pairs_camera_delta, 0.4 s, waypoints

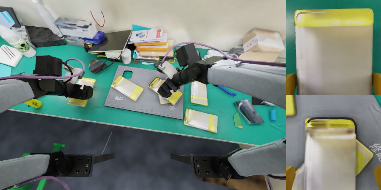R 117 -53 563, -36 12 93, 62 -71 34, 93. L -301 -21 555, 7 3 100, 98 17 -8, 84. Camera 552, 0 -43 -90

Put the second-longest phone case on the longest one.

R: position x=-1 y=+13 z=+17 rotation rx=-1.6 ry=+1.6 rz=+0.4 grip=+1 | L: position x=+0 y=+0 z=+0 grip=-13
